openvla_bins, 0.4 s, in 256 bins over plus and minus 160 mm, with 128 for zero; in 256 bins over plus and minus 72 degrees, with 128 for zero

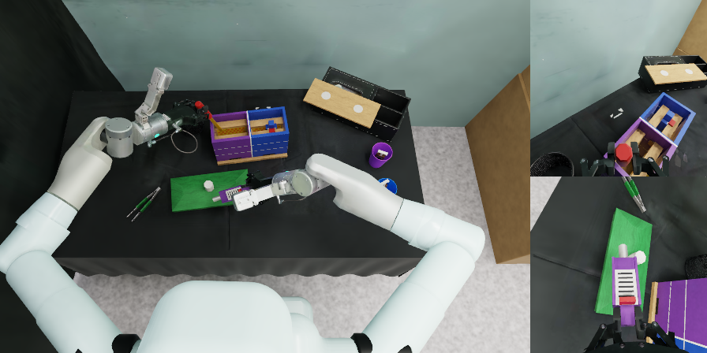R -48 36 1079, -62 12 78, -29 -95 -9, 16. L -179 -192 1076, 63 -40 66, 75 52 -41, 19. Camera 1177, -1 -37 -93

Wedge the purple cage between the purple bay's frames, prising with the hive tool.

117 60 101 168 147 92 0 128 128 128 128 128 128 0
